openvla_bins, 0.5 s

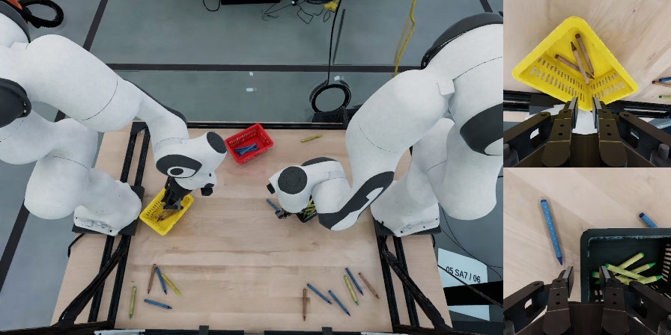R 146 142 999, 15 34 93, 83 -55 7, 32. L -278 112 960, -58 54 61, 26 83 -49, 19. Camera 1016, -1 -44 -90

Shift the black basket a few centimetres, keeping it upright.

128 128 128 128 128 128 87 129 131 127 127 130 130 56
